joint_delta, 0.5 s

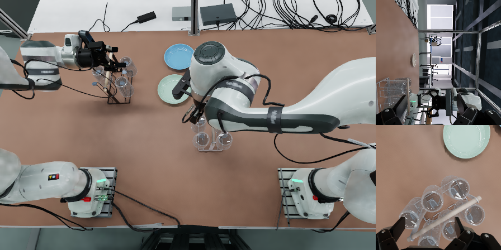R joints 55 6 7 -113 -3 121 7, 275 -15 264, 1 0 -100, 84 -55 1, 88. L joints 9 10 0 -130 -82 83 50, 489 312 347, -1 -100 0, 1 0 100, 89. Camera -10 29 936, 32 2 -95, 0 -100 -2

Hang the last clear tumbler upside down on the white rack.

done
